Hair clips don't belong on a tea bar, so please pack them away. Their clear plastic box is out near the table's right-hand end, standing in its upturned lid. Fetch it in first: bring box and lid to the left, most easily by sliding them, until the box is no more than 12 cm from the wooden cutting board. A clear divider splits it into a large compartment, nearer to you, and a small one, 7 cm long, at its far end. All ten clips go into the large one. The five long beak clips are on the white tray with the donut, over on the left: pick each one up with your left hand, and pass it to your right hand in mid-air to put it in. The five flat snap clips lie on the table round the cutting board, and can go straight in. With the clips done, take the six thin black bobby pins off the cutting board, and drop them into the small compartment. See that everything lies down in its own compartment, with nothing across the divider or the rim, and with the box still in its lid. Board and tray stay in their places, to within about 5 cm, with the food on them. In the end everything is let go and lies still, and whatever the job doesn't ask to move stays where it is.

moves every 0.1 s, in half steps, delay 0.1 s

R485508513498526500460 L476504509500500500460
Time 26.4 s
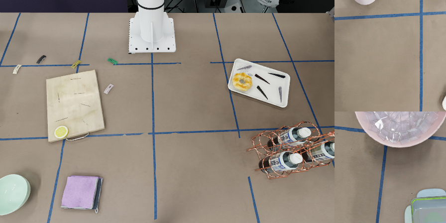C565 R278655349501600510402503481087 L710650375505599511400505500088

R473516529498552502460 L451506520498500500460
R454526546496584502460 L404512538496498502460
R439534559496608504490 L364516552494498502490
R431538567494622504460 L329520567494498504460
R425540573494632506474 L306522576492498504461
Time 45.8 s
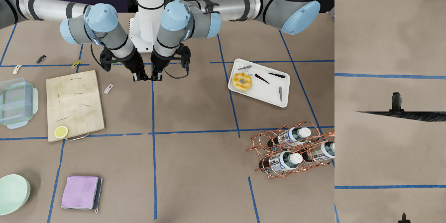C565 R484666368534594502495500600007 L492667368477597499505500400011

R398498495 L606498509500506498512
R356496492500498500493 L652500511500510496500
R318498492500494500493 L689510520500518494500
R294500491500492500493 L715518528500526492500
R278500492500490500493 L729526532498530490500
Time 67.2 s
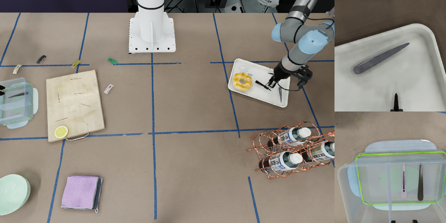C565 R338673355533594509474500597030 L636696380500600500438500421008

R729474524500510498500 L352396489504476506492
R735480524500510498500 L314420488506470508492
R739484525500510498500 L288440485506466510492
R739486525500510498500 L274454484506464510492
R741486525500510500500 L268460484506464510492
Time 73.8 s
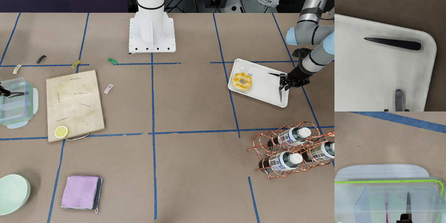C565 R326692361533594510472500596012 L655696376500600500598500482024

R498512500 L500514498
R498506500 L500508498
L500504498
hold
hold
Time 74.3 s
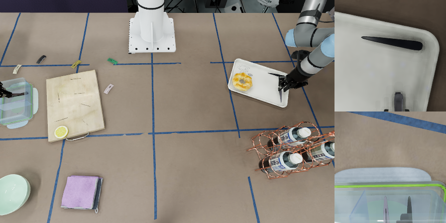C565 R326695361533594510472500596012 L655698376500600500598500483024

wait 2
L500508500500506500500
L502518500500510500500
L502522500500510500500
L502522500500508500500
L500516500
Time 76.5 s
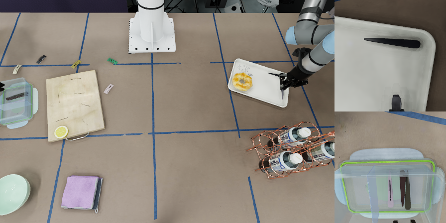C565 R332676361533594509473500596023 L653692376500600500597500477011

R720462512500510500508 L308426492492550504490
R732474512500510500500 L282446490492556504490
R738482513500510498500 L268458490490558504490
R740484513500510498500 L260464489490560506490
R740486515500510498500 L258468489492560506490
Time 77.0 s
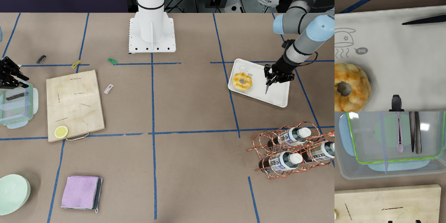C565 R364670362533594508478500598034 L625681375498600496588500453011

R740486515500510500500 L258468489492560506490
R740488515500510500500 L256470489492560508490
R742488515500510500500 L256470489492560508490
R742486515500510500500 L256470489492560508490
R742486515500510500500 L256470489494560508490
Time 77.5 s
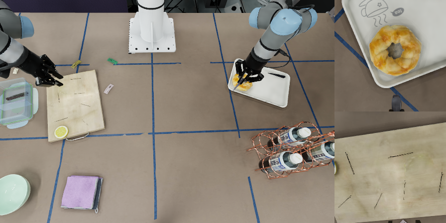C565 R400668364533594506484500599034 L589677373493600493570500428011

R742486515500510500500 L256468489494560508490
R740486515500510500500 L256468491496560510490
R740486515500510498500 L256470491496560510490
R740486517500512498500 L258472491496560510490
R732488514500510500500 L258472489496560510490
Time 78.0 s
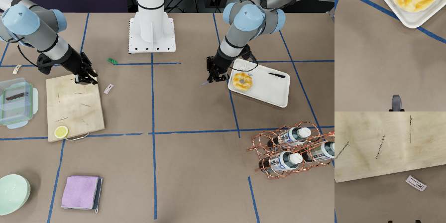C565 R436665365534594504489500599034 L552672371486599493544500410011

R726490514500510500500 L258470489496560510490
R700494513500508500500 L262472489498560510490
R678498512500508500500 L266474492498558510490
R648504513 L290478493500544508490
R628510510 L312484494500530504490
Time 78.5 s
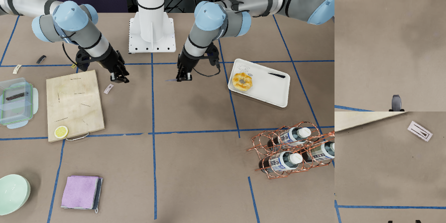C565 R467664367534594502494500600034 L516669369479598497515500401011

R604514509 L350488495500516502490
R588516508 L380494497500508500490
R562514507 L420496496
R540510506 L450498498
R524506505 L472498499
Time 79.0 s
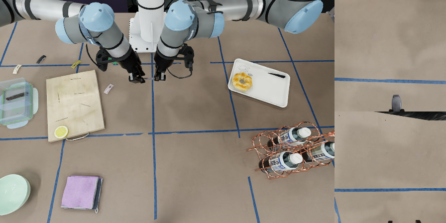C565 R482666367534594501495500600034 L495667369478598499505500400011

R514504505 L486500499
R508502502500500500466 L494500500
R502502502500500500466
R498500500500500500466
R496500500 L506500500
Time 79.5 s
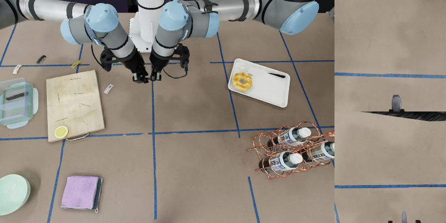C565 R485666368534594501495500600030 L491667368478598499505500400011

R496500500500500500473 L506500500
R496500500500500500488 L506500500
R496500500500500500492 L504500500
R496500500500500500492 L504500500
R496500498500500500492 L504502498
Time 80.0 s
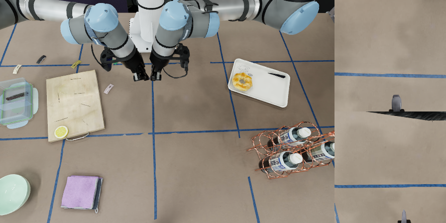C565 R485666368534594502495500600008 L492667369478597499505500400011

R496500498 L504502498
R496500498 L504502498500500500514
R496500498 L504502498500500500513
R468500497 L530500499500500500513
R442498495 L554496500500500500513
R388498491 L604498507500502498511
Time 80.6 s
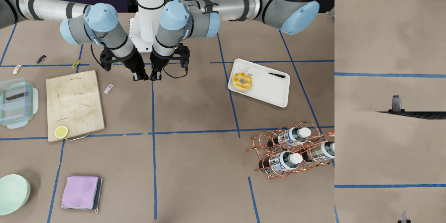C565 R484666368534594502495500600008 L492667369478597499505500400019

R346496487500498500492 L640494512
R309498484500494500492 L677502522500506496500
R283500482500492500492 L701510531500510494500
R267502482500490500492 L717516538500512492500
R259502481500490500492 L722520542500514492500
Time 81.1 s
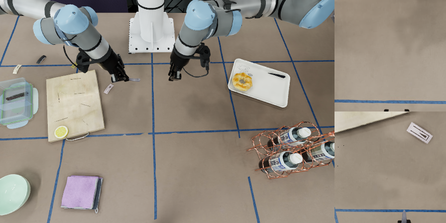C565 R461667367534594503493500600008 L514668371479598500502500400024

R255502481500488500492 L726520542500514492500
R255502481498488500492 L728522544498516492500
R253502483498488500492 L728522544498516492500
R253502483498488500492 L728522544498516492500
R253502483500490500492 L728522546498516490500
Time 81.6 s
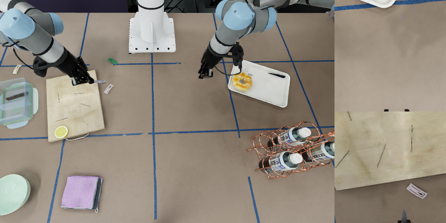C565 R424668364534594504487500599008 L548671378484599501494500400024

R253502483500490498492 L728522546498514490500
R251504483500490500492 L728522546498514490500
R251504483500490498492 L728522546498514492500
R251506483500488500492 L728522546498516492500
R253506483500488500492 L728522546498516492500
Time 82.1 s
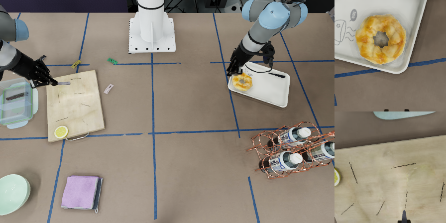C565 R387669361533594506482500598008 L583675384489599501487500401024

R253506483500488500492 L728524546498516492500
R253506483500488498492 L730526546498514490500
R256516485500490498492 L732526546498514490500
R260526485500488498492 L732526546498514490500
R306564489500492498492 L732526546498514490500
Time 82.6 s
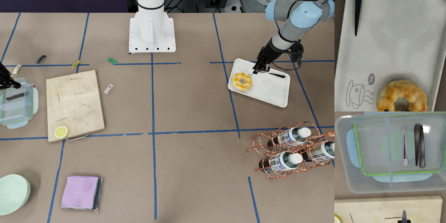C565 R350670358533594509475500597008 L617679391494600501479500402024

R348598491 L732526546498516492500
R402616496 L716536544498514492500
R444622496 L702546541498514492500
R472608499 L655570533498510494500
R488594499 L611590525498506496500
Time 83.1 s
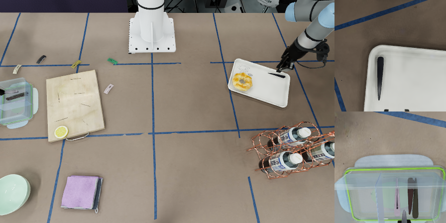C565 R328684357533594510472500596008 L650684397499600501471500404024

R494566500 L567590515
R498542500 L538586510
R500522500 L518562503
R500510498 L508540500
R500504498 L502522498
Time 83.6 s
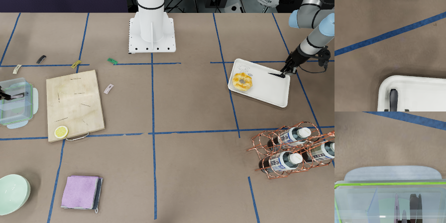C565 R327693357533594510472500596008 L661696400500600500469500405024

L500512498
L498506498
hold
hold
hold
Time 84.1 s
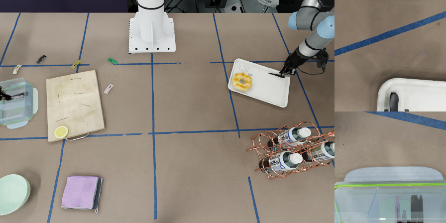C565 R327694357533594510472500596008 L661698400500600500469500405024

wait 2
L500508500
L500518500
L500520500
L502520502
L502516502
L502510502
